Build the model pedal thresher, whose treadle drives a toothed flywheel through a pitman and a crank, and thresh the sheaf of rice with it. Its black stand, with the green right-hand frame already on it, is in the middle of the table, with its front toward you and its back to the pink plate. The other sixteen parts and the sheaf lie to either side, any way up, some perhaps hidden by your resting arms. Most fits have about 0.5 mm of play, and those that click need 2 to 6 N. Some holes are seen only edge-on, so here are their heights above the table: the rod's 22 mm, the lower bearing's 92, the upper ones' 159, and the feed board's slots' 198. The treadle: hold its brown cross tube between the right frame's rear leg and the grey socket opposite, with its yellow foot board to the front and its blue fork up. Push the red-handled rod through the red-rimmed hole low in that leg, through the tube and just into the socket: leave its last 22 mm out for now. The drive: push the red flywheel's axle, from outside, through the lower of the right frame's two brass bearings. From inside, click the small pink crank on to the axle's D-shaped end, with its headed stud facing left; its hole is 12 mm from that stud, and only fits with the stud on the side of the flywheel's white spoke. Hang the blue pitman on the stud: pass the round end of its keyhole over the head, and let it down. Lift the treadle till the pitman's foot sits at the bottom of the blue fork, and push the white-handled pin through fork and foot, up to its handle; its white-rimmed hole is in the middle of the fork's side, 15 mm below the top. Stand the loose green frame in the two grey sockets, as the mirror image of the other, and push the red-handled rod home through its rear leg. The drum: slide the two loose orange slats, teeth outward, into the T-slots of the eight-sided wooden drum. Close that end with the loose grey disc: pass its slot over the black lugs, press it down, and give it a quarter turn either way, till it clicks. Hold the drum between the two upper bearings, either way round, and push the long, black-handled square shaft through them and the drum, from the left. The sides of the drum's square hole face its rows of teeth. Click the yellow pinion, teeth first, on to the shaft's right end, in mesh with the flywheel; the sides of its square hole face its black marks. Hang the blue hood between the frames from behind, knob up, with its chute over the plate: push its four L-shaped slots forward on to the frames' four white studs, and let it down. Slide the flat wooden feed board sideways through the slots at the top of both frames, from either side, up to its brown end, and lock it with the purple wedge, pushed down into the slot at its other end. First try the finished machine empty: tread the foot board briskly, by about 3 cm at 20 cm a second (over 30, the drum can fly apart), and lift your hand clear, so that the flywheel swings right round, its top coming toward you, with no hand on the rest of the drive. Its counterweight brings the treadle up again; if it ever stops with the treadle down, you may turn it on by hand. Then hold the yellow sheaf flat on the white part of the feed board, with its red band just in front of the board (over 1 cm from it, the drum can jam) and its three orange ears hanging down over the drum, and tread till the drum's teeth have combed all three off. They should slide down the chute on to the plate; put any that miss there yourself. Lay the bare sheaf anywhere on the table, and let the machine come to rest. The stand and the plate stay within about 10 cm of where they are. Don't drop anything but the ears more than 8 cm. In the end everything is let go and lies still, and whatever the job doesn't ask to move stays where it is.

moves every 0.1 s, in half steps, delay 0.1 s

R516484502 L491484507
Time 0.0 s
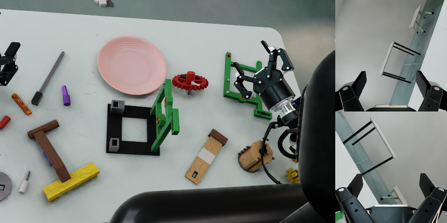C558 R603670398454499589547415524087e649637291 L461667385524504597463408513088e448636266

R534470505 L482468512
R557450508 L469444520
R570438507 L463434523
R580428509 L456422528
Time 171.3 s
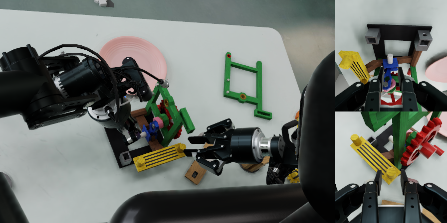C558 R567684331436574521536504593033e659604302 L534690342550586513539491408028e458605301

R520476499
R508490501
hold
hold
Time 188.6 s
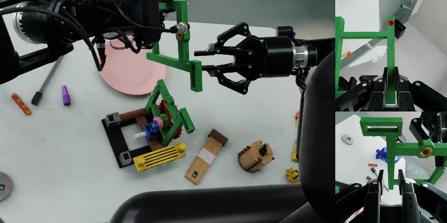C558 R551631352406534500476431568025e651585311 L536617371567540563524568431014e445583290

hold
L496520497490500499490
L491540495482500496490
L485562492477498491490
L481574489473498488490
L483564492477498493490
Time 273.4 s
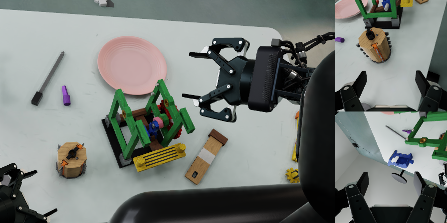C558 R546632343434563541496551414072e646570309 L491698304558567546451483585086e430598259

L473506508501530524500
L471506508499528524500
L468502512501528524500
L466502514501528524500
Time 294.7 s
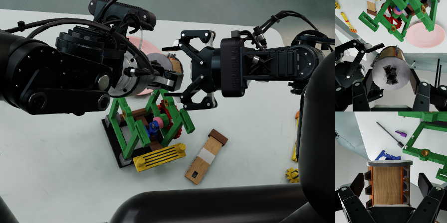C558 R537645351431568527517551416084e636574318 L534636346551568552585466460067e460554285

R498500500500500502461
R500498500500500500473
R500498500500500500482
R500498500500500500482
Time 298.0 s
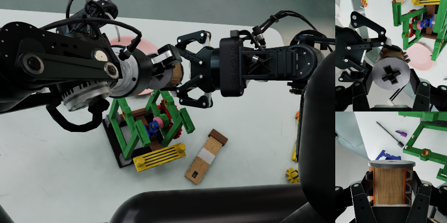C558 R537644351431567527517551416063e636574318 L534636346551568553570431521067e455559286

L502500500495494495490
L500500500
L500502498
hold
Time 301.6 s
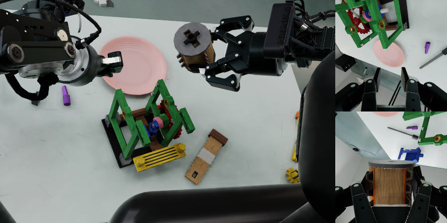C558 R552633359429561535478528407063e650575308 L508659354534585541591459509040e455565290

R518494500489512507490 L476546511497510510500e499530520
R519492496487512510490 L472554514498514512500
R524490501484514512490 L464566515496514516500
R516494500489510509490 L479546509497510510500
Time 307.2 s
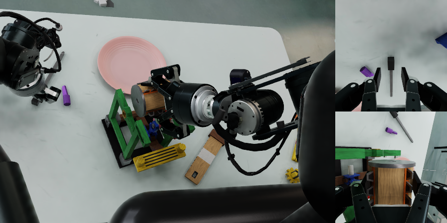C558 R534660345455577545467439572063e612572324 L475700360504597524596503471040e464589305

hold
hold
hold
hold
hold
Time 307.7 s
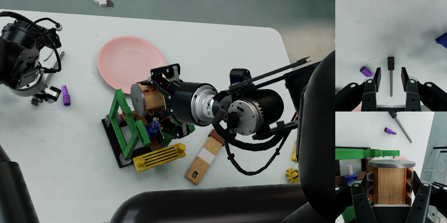C558 R534660346455577546467439572063e612572324 L475700360504597524596503471040e464589305

hold
L501516504
L501530506
L503524504
L503520504
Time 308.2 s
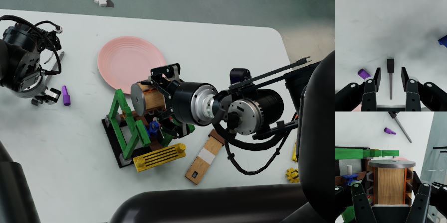C558 R534660346455577546468439572063e612571324 L475703361504597524596503471040e465592306

L503518506
L501520504
L501516504
L502512502
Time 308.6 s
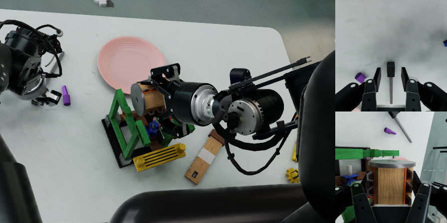C558 R534660346455577546468439572063e612571324 L475707362504597524596503471040e466596307

L502510502
L501512504
L501514504
L502510502
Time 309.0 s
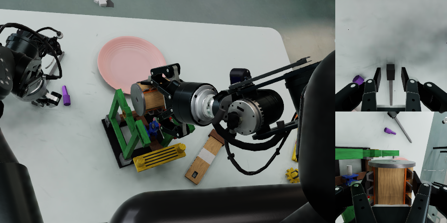C558 R534660346455577546468439572063e612571324 L475709362504597524596503471040e467598307

L502504502498500500460
L502500502500500500460
L502498502500500500474
L502500500500500500485
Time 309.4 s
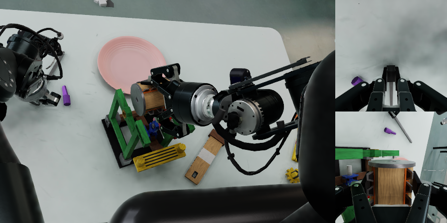C558 R534660346455577546468439572063e612571324 L475710362504597524596503471016e468599307

L500500500500500498485
L500500500500500498485
hold
hold
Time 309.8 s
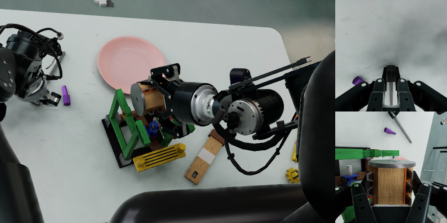C558 R534660346455577546468439572063e612571324 L476710362505597524596502471016e467598307

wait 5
L500476500
L500454498
L498446488500510500490
L496450469496520499490
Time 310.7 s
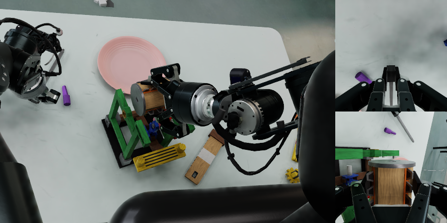C558 R534660346455577546468439572063e612571324 L475703361505597523595502468016e465592306

L498452453496528497490
L503448450497534496490
L505446446497536494490
L507444448499536494490
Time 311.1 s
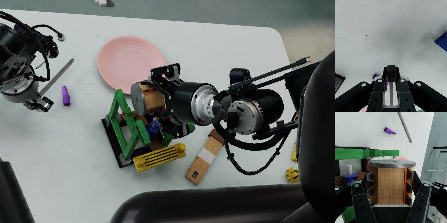C558 R534660346455577546468439572063e612571324 L475694350512598518584499446016e460581301

L509446445501534496490
L512446443503534496490
L514446441503536494490
L512446439503536494490
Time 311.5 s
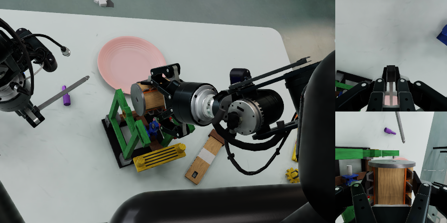C558 R534660346455577546468439572063e612571324 L477684338519597514567497426016e455570294

L512450439503536496490
L514452439504534499490
L514464454506526499490e474476452
L512476469504518499490e479488463
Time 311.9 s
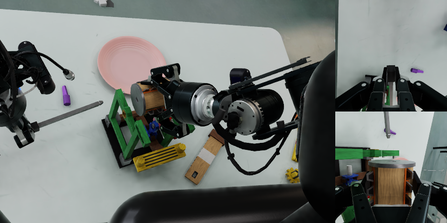C558 R534660346455577546468439572063e612571324 L478676326523597511547499412016e451563285

L511482479504514499490
L508486483502510498490
L511490491502506498490
L514494498
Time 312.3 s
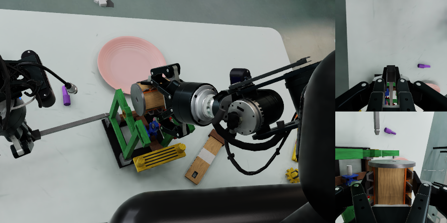C558 R534660346455577546468439572063e612571324 L480673323524596511541500409016e449561281

L518496500502504500490
L520496503
L520496503500504500490
L512496502
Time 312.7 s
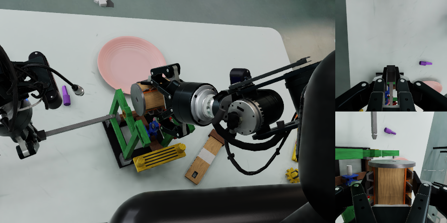C558 R534660346455577546468439572063e612571324 L483673323524596511539501408016e450561281

L506498499
L504498499
L504498499
hold
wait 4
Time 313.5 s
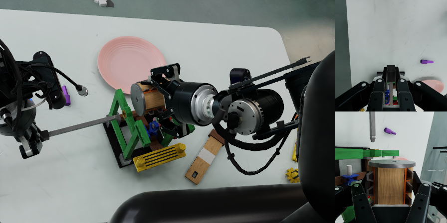C558 R534660346455577546467439572063e611572324 L484672323524596511539500408016e450561281

hold
R498500500
R496500499500498500490
R496516499
R498532500e466492497
R501540496e460494497
R502534500
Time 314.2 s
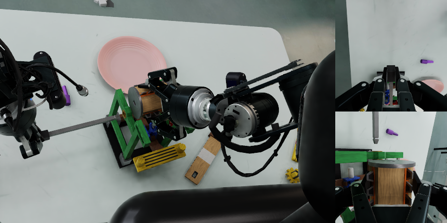C558 R533664346455577545467438572063e608572324 L484672323524596511539501408016e450561281

R500522500
R502520498
R500520500e484504500
R502518498e482500498
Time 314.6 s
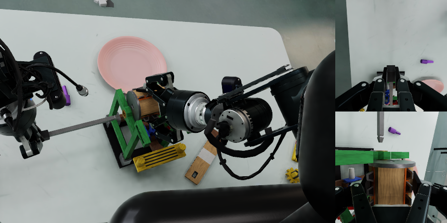C558 R533669346455577545467438572063e605573324 L484672323524596511539501408016e450561281

R500512498
R500512500
R500516498
R500512498
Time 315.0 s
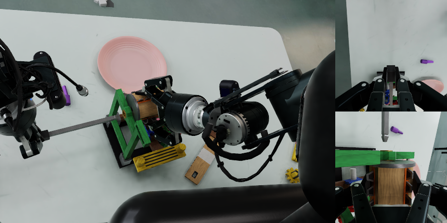C558 R533671346455577546467438571063e603574324 L484672323524596511539501408016e450561281

R500512500
R500514500
R500514498
R500508498
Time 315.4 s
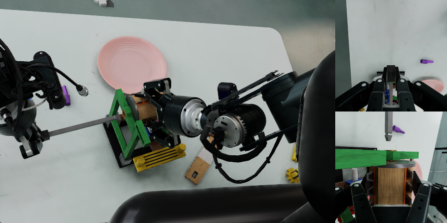C558 R533673346455577545467438572063e602576325 L484672323524596511539501408016e450561281

hold
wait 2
L500500502501500496490
L502500502501500492490
L504502503
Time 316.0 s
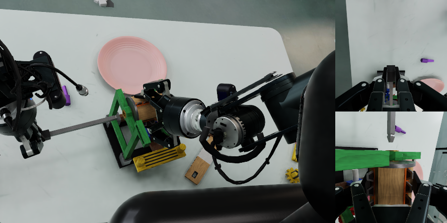C558 R533674346455577545467438572063e602576325 L484672323527596511538500408016e450561281

L510502503
L513500506
L511500506
L511502506
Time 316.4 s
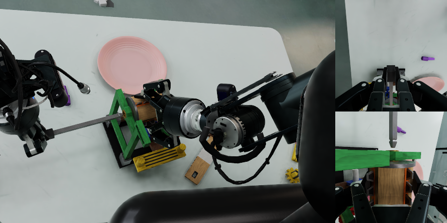C558 R533674346455577545467438572063e602576325 L486672324527596511539500408016e450561282

L509502505
L509500505
L511500506
L507500505
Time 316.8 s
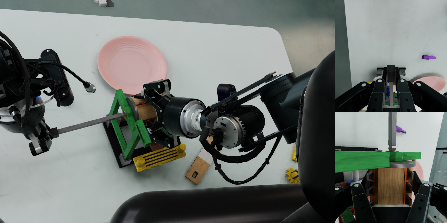C558 R533674346455577545467438572063e602576325 L488672325527596511539500408016e451561283

hold
hold
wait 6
L506500503
L512498504
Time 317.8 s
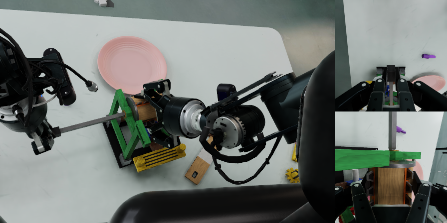C558 R533674346455577545467438572063e602576325 L489672325528595511539500408016e452561284

L510500503
L508500503
L508500503
L510500503
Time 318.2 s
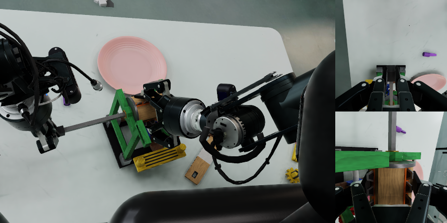C558 R533674346455577545467438572063e602576325 L491672326528595511539499408016e453561285

L510500503
L510500503
L510500503
L508500503
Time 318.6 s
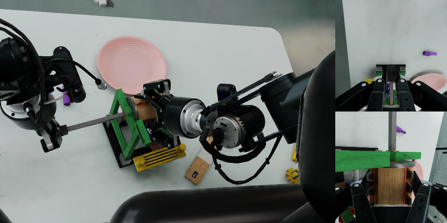C558 R533674346455577545467439572063e602576325 L492672327527596511539499408016e454561286

L508498503
L506498503
L506498503
hold
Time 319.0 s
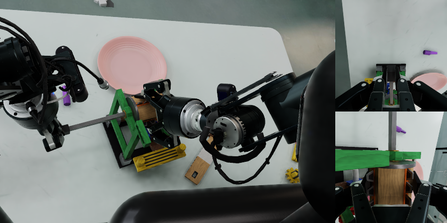C558 R533674346455577545467439572063e602576325 L493672327527596511539500408016e454561287

hold
hold
R500500500500500500506 L510500503
L517500506
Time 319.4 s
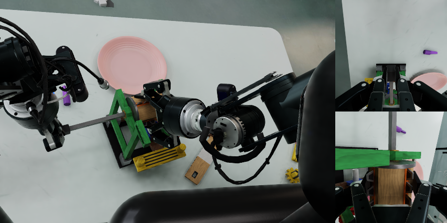C558 R533674346455577545467439572063e602576325 L494672327528595511539500408016e455561287

L529500512
L536500515
L538500517
L534502515
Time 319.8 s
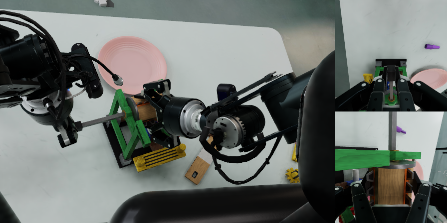C558 R533674346455577545467439572063e602576325 L501672330528595511539500408016e458562291

L529502512
L517502506
L513500506
L512500504
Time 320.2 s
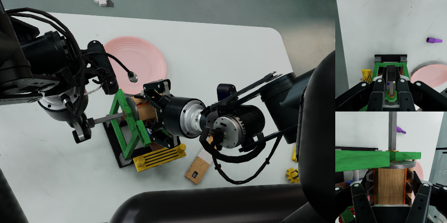C558 R533674346455577545467439572063e602576325 L505672332528595511539500408016e461562294

L514500504
L514502504
L513502506
L513502506
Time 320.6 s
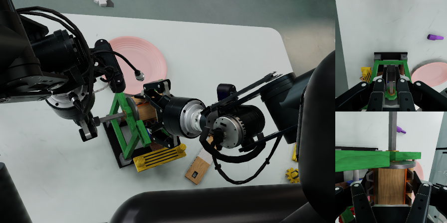C558 R533674346455577545467439572063e602576325 L508672333528595511539500408016e463562295

L508500503
hold
hold
hold
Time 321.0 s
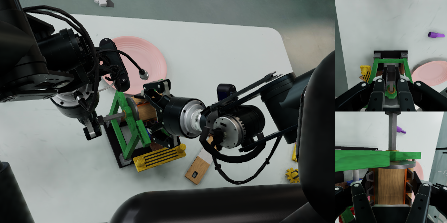C558 R533674346455577545467439572063e602576325 L509672334528595511539500408016e464563296

hold
R500500500500500500490 L504500501
L508500503500500498490
L512500504
L513500506
L513500506
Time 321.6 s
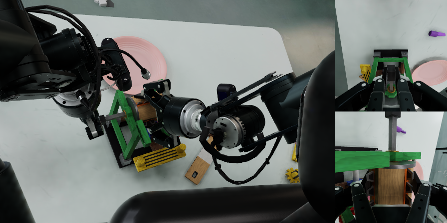C558 R533674346455577545467439572063e602576325 L511672335528595511539500408016e465563296

L512500504
L514500504
L517498506
L516498504
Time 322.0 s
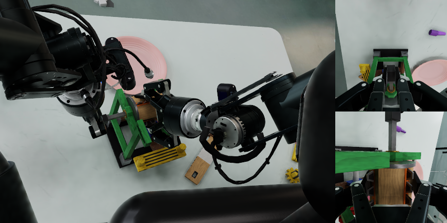C558 R534674346455577546467438571063e602576325 L512672335527596511539500408016e466563297

L512498502
L510498501
L510496501
L508496501
L508496501
L508498499
L508498499
L508496501
L508496501
L508498501
L508498499
L508496501
R500500498500500500518 L504498501
